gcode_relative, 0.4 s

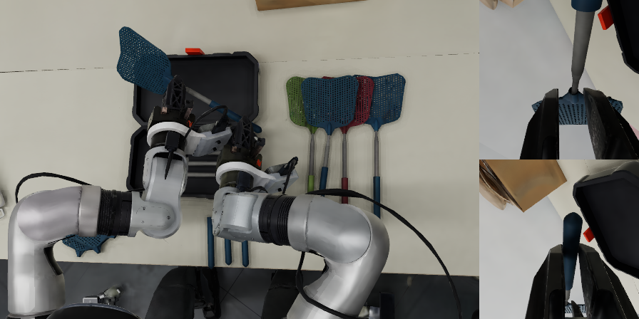R 367 -77 156, 91 0 -41, -35 50 -79, 12. L 421 26 198, 93 7 -37, -36 49 -79, 19. Camera 145 -201 864, 22 17 -96, 2 -98 -17

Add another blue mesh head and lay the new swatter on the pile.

T1 G91 G1 X0.0 Y0.0 Z0.0 A0.0 B0.0 C0.0 S0.0
T2 G91 G1 X-22.9 Y12.2 Z17.1 A-0.2 B0.3 C0.0 S20.4
